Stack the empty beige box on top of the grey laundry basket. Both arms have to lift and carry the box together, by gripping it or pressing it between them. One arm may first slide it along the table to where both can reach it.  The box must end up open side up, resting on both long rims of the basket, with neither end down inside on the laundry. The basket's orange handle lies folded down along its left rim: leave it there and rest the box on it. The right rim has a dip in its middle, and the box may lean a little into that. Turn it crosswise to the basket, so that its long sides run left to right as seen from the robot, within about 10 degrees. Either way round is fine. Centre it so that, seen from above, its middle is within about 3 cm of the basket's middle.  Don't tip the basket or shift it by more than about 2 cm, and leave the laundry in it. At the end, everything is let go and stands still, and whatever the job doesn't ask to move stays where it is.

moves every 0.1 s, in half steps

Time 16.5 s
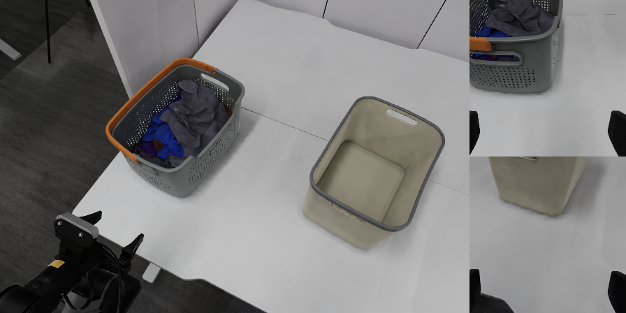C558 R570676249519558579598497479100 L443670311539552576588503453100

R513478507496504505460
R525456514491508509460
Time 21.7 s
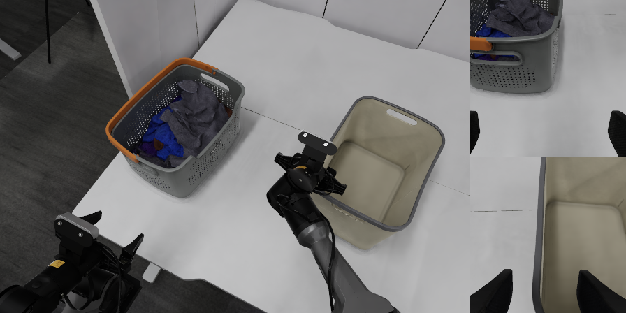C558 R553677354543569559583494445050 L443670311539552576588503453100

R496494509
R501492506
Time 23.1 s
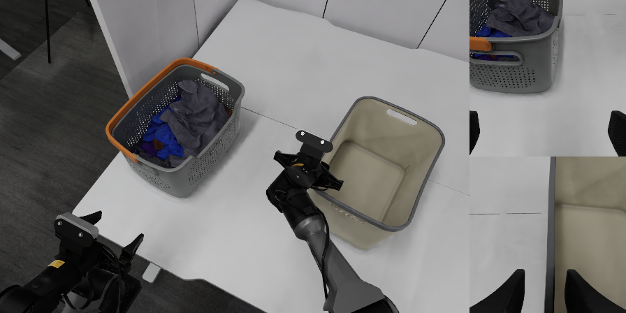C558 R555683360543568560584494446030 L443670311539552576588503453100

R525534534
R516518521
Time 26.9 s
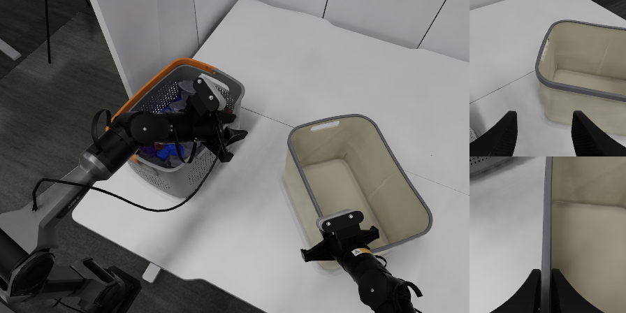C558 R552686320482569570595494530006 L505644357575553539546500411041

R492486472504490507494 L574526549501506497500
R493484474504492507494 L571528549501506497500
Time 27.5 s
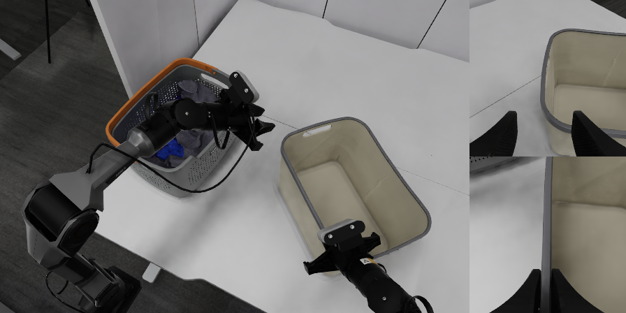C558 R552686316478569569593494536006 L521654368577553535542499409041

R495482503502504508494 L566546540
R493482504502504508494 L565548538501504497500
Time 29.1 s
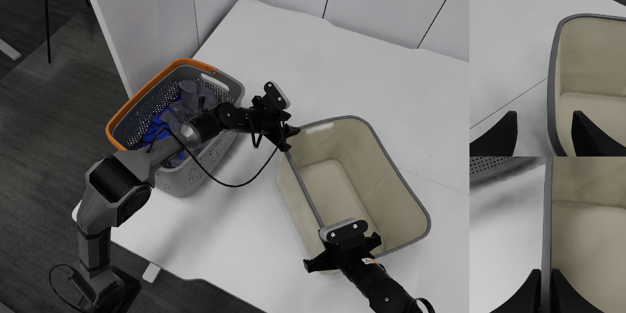C558 R551684316477567570594497534006 L539673379578553533539500408041

L507500501
L507498501
L507498501
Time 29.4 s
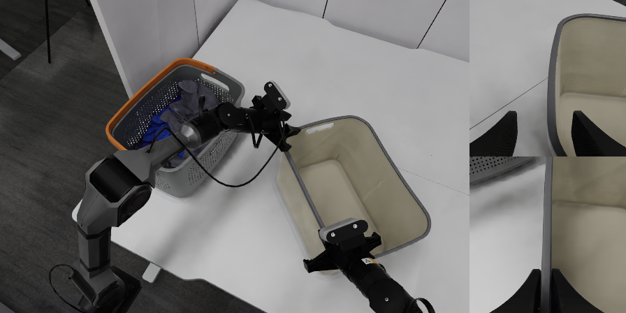C558 R551684316477567570594497534006 L539673379578553533539500408041

L506500499
L504500500
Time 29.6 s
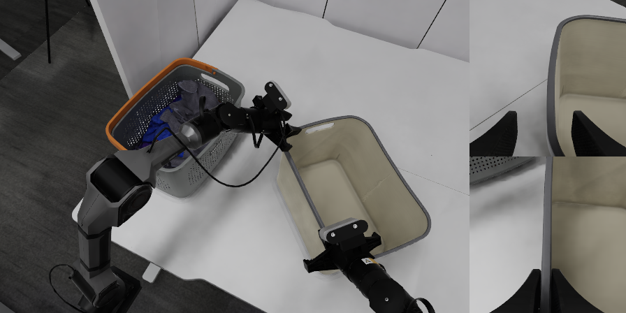C558 R551684316477567570594497534006 L539673379578553533539500408041

hold
hold
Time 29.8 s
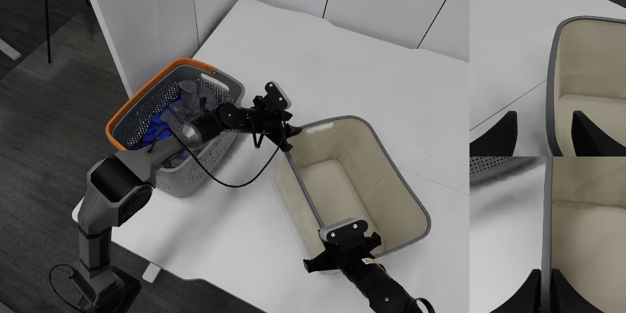C558 R551684316477567570594497534006 L540673379578553533539499408041

hold
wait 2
L521508505500500504500
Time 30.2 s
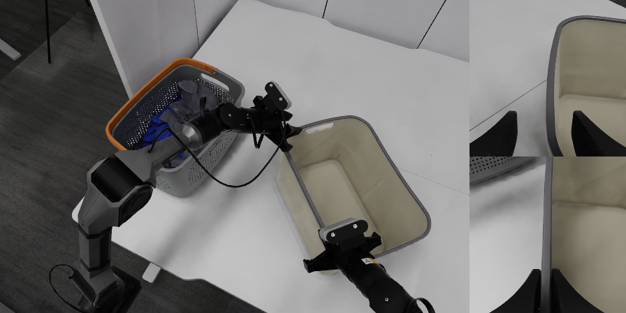C558 R551684316477567570594497534006 L540673379578553533539500408041

L543516509502500508500
L543534509500498509489
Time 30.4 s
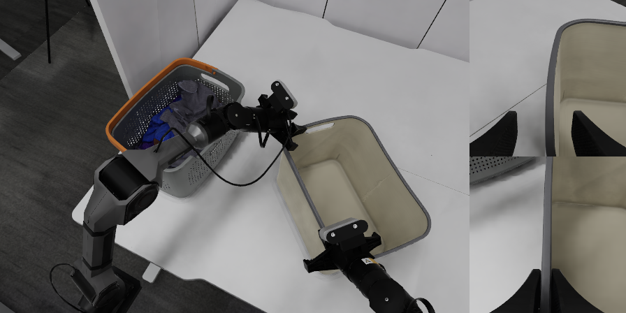C558 R551684316477567570594497534006 L544674380578553533539501408039

L531550506501498511489
L512540505499498507494
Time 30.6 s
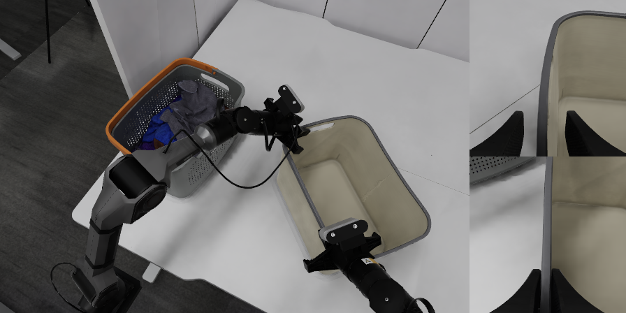C558 R551684316477567570594497534006 L547678380576556533538502408031

L503520505
L498502505501498502470
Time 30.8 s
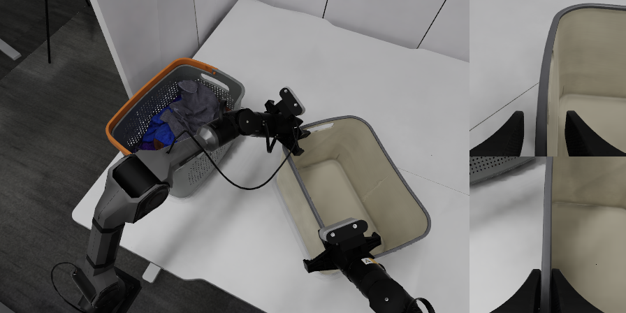C558 R551684316476567570594497534006 L547679380576556533539502408024

L497500504501498502470
L497502504501498502484
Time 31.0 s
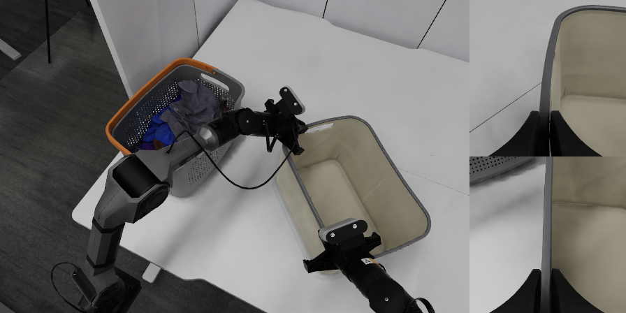C558 R551684316476567570594497534006 L547679381576556534539502408007

L498504501501500502494
L496502502501500502494
L498502501501500502494
hold
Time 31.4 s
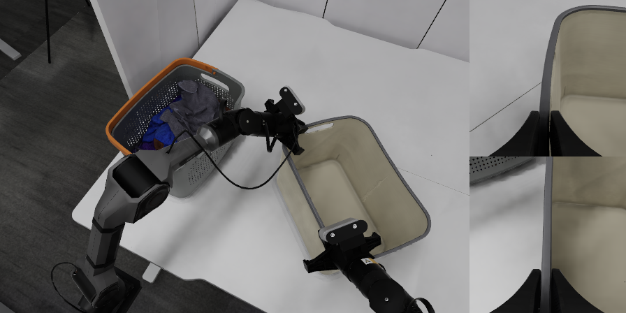C558 R551684316476567570594497534006 L547679381576556534539502408007

hold
R498490496 L495486496503500501494
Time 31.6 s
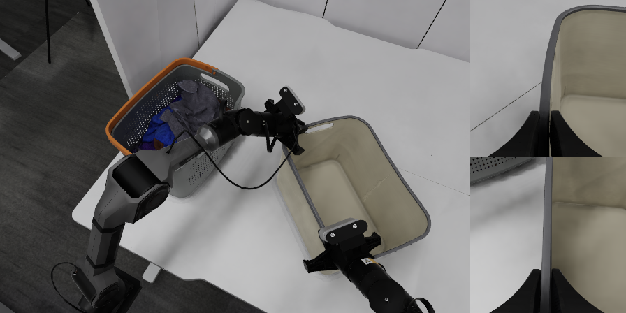C558 R551684316477567570594497534006 L547679381575556534539502408007

R496480493504500498494 L494472492506500499494
R485464490507500496494 L478450489509500495494
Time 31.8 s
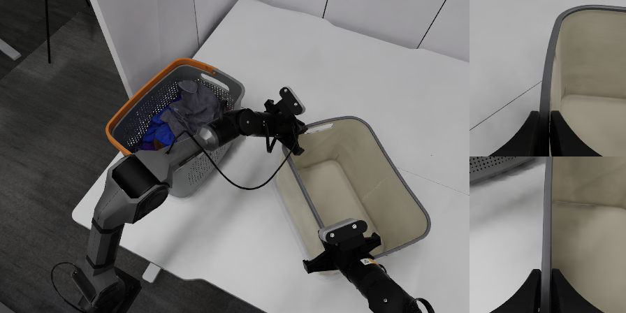C558 R551684315477567570594497534006 L546679380575557534540502408007

R477452490511498494494 L467428488512498493494
R476438492514496497494 L462406488515496494494
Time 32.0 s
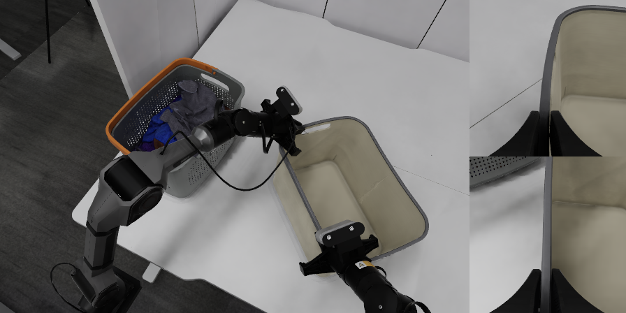C558 R548681314476567571594497534006 L544676379575557535540503408007

R478430498519494497494 L460388494519494497494
R483434502517492498494 L462392497519494497494
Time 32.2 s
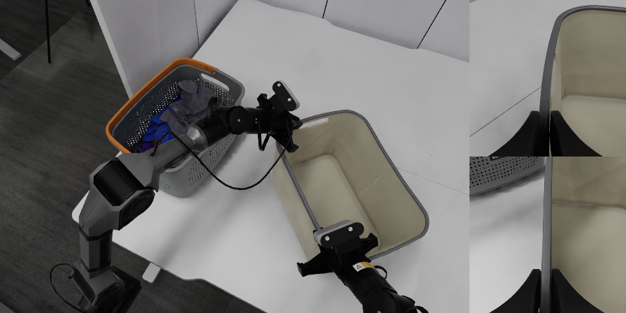C558 R546677314475564573593496535006 L541669378574555538541507409007

R483440502515494499494 L464404496515494499494
R490458503511496499494 L477434499512496498494
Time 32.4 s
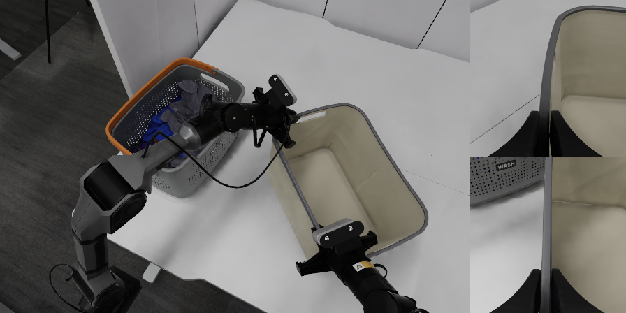C558 R545673314474562574593496537006 L538664378573555540542510410007

R496472502508498498494 L488454499507498496494
R502480504507498496494 L496466500507500496494
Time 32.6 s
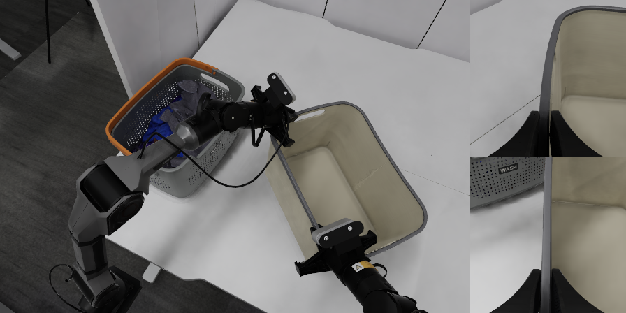C558 R544673314473562574593496537006 L537663378573555541543510410007

R505482504507498496494 L498468501506500494494
R505482504507498496494 L498468501506500494494
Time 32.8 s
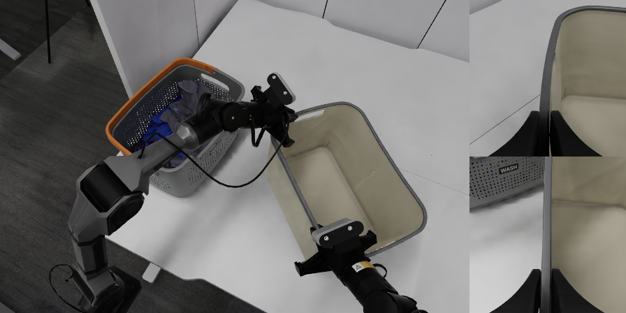C558 R544673314473562574593496537006 L537663378573555541543510410007

R503482505506498494494 L498468501506500494494
R502484504506498494494 L498470501506500494494
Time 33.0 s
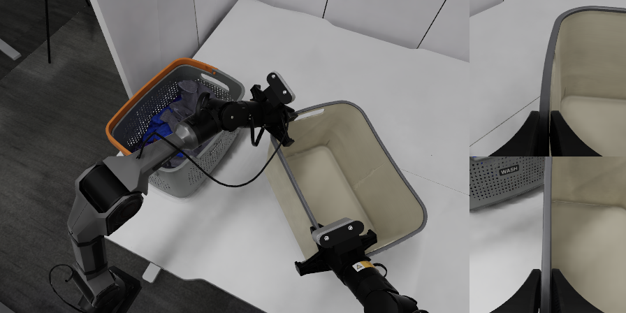C558 R544672314473561574593496537006 L537661378573554542543511410007

R504488503505500497494 L501476502504500495494
R504494503 L501486502
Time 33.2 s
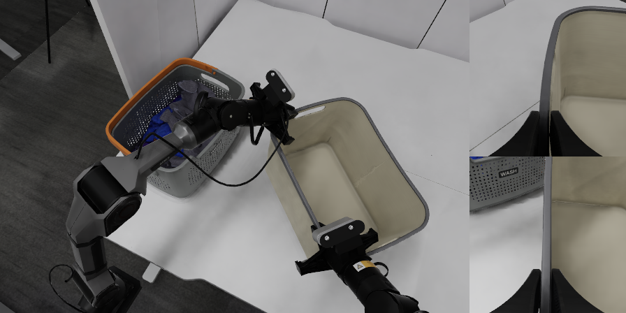C558 R544671314474561575593494537006 L537660378573553542543512411007

L501494502
L500498500
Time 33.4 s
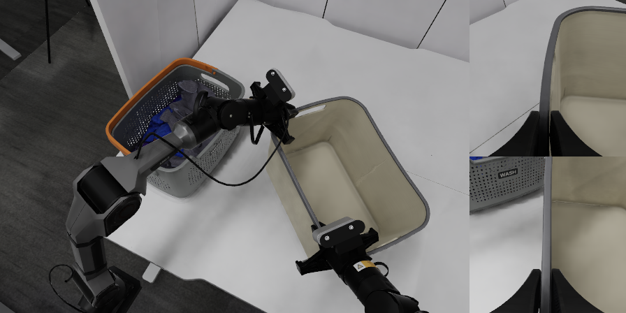C558 R545671314474560575593494537006 L537659378574553542543512411007

hold
hold
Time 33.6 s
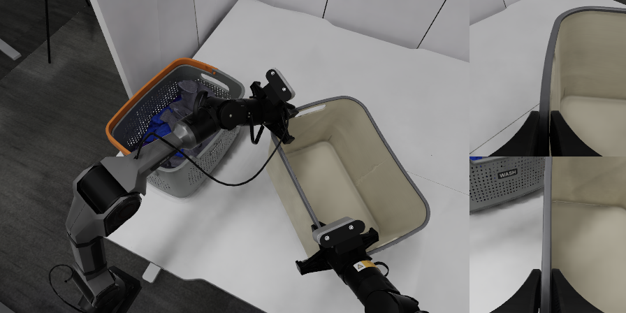C558 R545670314474560575593493537006 L537659378574552542543512411007

hold
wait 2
R491486500503496501494 L484480499504496503494
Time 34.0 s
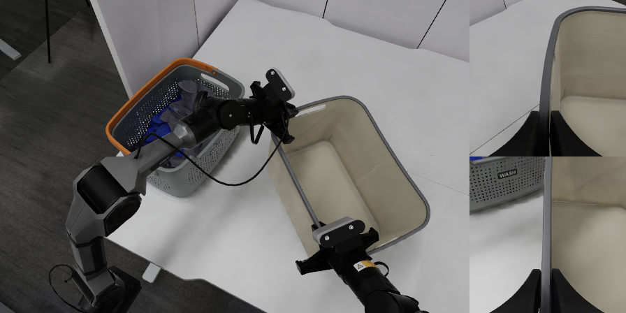C558 R545670314474560576592493537006 L537659378574552543543512411007

R480470501505494502494 L470456498506494503494
R465450507509490504494 L443428499509490504494
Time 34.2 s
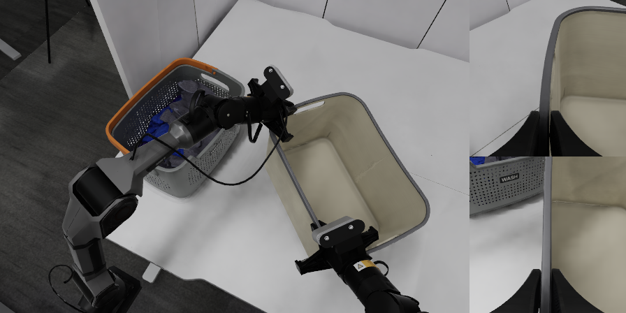C558 R543668315472558576592493539006 L535655378573551545545514412007

R453438509510486506494 L424412502510486506494
R450440513510486506494 L420418504510486506494
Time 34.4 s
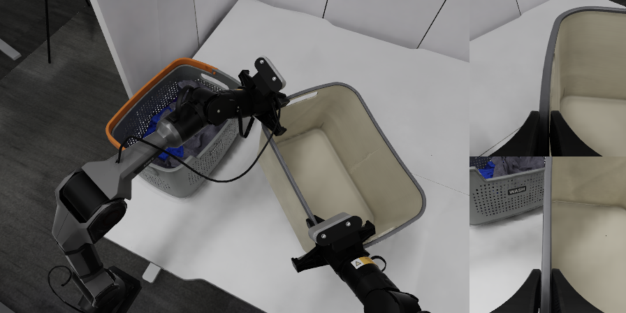C558 R540662316469555578590492542006 L529647378571550549548517414007

R451448514507486505494 L423430504508486507494
R454458515506486506494 L429444506506486508494
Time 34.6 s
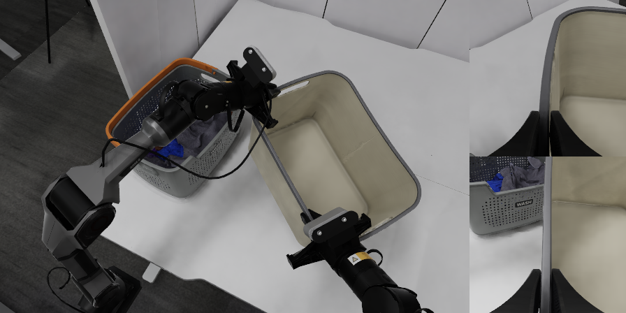C558 R536658317466552578589491545006 L523640378569549553551520416007

R453462518504486507494 L429452508505486509494
R452464521503486505494 L427452511505486509494
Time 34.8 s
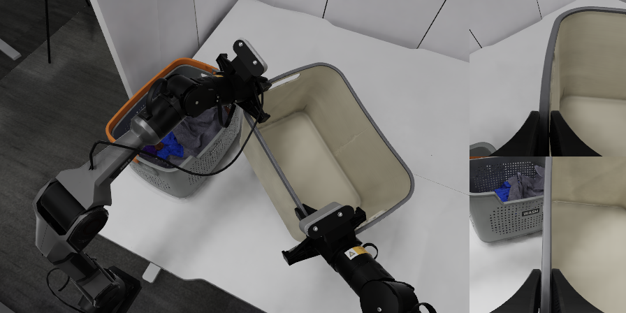C558 R533655318462550578587492548006 L518636379566549557553523418007

R453464522503486505494 L427452511504486507494
R452464525503486505494 L425454512506484506494
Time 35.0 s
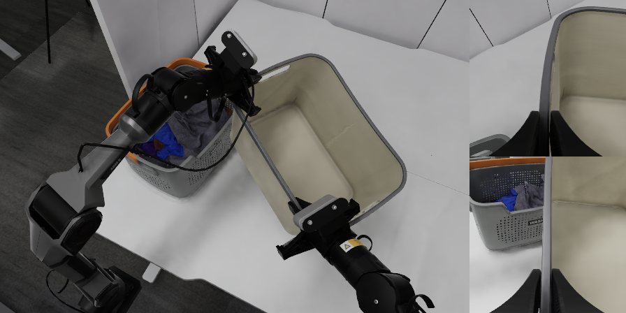C558 R529651320459549577586492551006 L512631380563549560556524421007

R452466525503484505494 L422456512506484506494
R450468526503484505494 L422456512504484507494
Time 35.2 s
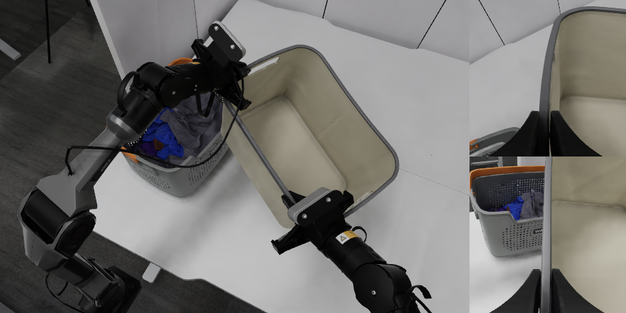C558 R525648322455547576583491555006 L506627381560548563559526424007

R450468529501484506494 L421458512503484505494
R448468530500484504494 L419458513504484507494
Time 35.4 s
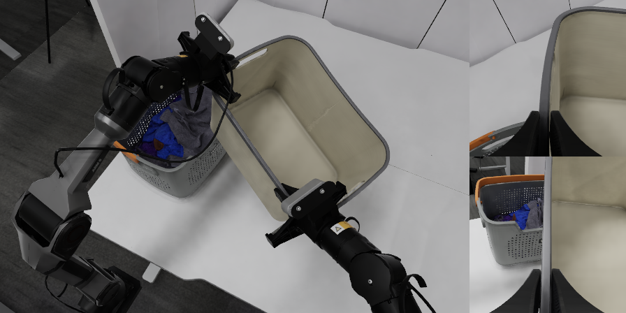C558 R521645325452545575581491558006 L500623382557548567562528427007

R450470529500484504494 L421460512503484505494
R449472532500484504494 L419462513503482505494
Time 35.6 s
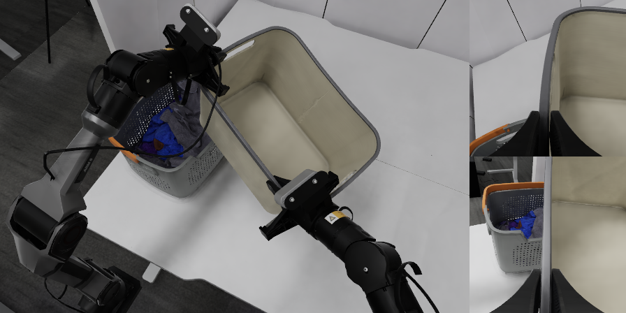C558 R517642327448544573578491561006 L494619383554547570565529430007

R448474534500482504494 L417464514501482506494
R447476537498482505494 L418466516501482506494
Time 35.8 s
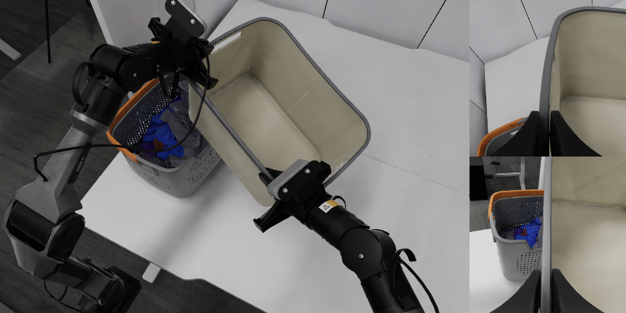C558 R513639330444543571576491565006 L487615385550547573568530434007

R445478538498482505494 L416470517501482506494
R445482538497482504494 L415472515500482504494
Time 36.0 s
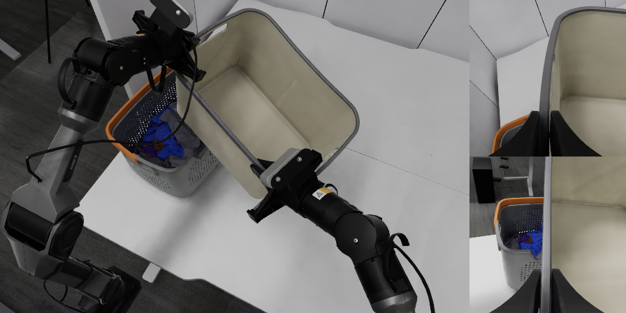C558 R509637333441542568572491568006 L480612387546547576571531437007

R446484540497482504494 L415474515500482504494
R445486542497482504494 L415478518500482504494
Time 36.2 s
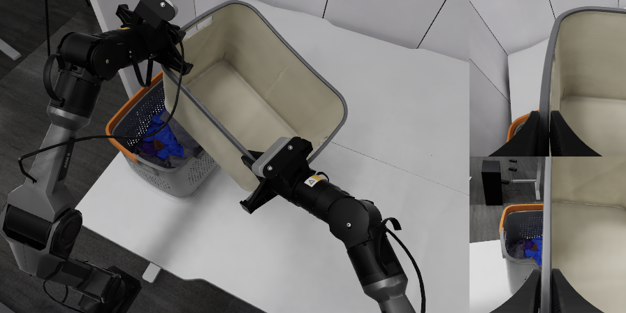C558 R505635337437541566569491572006 L474610388542546578574532441007

R444488543496480502494 L415480518499482503494
R445490545495482503494 L415484518499482503494
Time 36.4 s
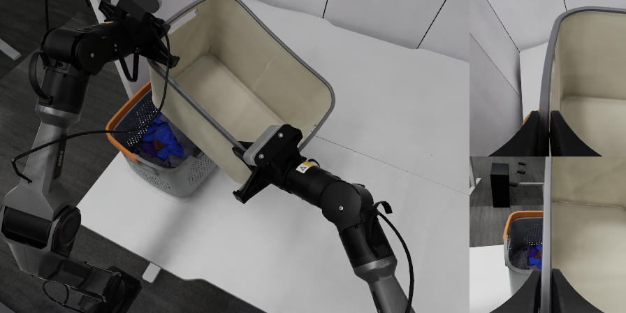C558 R500633341433541562565490576006 L466607390537546581577533446007

R443494546495482503494 L415490520497482504494
R443500546493482504494 L419494522496484502494
